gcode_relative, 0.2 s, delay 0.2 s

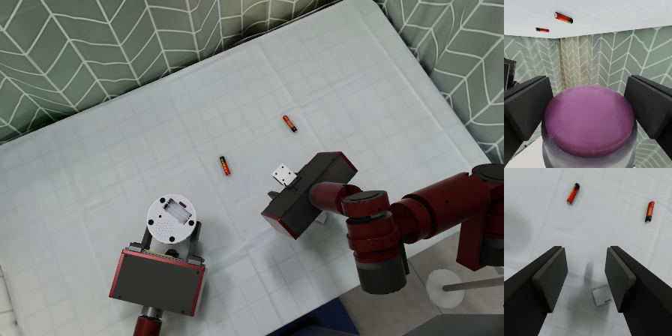R 375 -69 98, 43 11 -90, 33 -94 4, 37. L 409 140 96, 77 -64 7, 64 77 0, 70. Camera 210 87 858, 29 -15 -95, -46 -89 0

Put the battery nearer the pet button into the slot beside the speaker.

T1 G91 G1 X20.1 Y20.9 Z-22.2 A0.0 B-2.1 C-3.4 S36.4
T2 G91 G1 X0.0 Y0.0 Z0.0 A0.0 B0.0 C0.0 S29.7
